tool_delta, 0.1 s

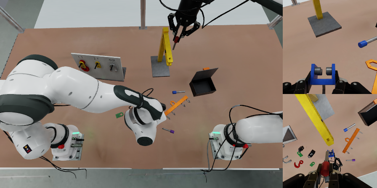R 155 455 440, -13 97 -21, 90 3 -44, 18. L 69 834 261, 18 66 72, 94 11 -34, 45. Camera 935, -1 93 36, 100 1 0

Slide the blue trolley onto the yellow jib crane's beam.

R504496490497499503482 L540517501505528495460
